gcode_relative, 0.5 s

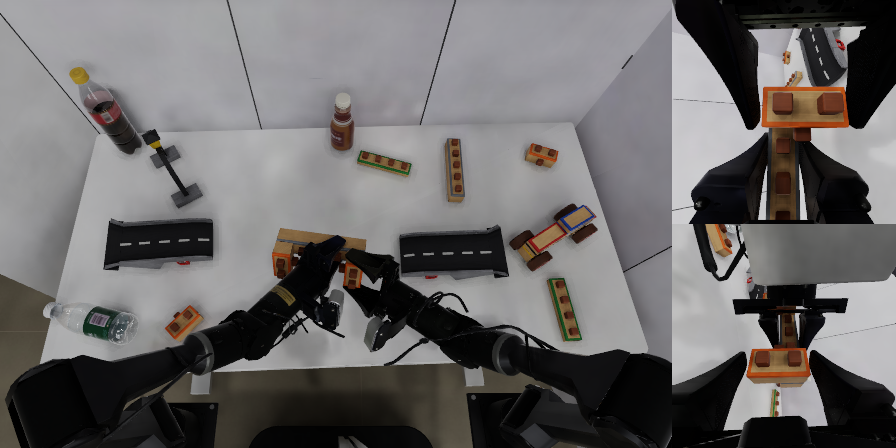R 245 -21 145, 60 78 -16, 32 -5 95, 80. L 282 4 152, 73 -64 -26, -30 5 -95, 31. Camera 2 13 852, 43 -1 -90, -2 -100 0

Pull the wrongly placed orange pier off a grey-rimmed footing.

T1 G91 G1 X-1.1 Y1.0 Z1.2 A-0.3 B-0.1 C0.5 S51.6
T2 G91 G1 X0.0 Y0.0 Z0.0 A0.0 B0.0 C0.0 S19.9
